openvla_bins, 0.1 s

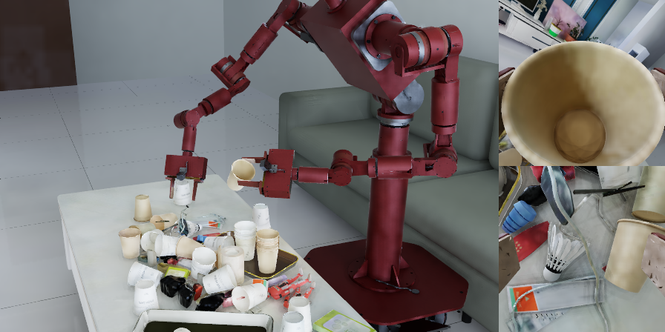R -236 106 2085, -10 99 -13, -97 -7 23, 74. L -14 16 1733, -98 -5 19, 14 -84 53, 71. Camera 955, 0 -94 -34

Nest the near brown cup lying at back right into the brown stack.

128 128 128 128 129 128 255 128 128 128 128 128 128 242
